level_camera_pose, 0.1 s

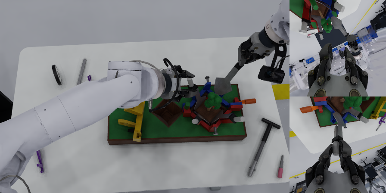R 309 785 462, -33 94 -4, -94 -33 3, 17. L 130 741 358, 72 62 31, 1 -45 89, 34. Camera 1019, 0 92 39, 100 0 0
R577696366467594496406467503017 L532685340572562531501455589034

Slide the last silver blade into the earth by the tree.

R578699365469595494405469500000 L532685340572562531501455589035
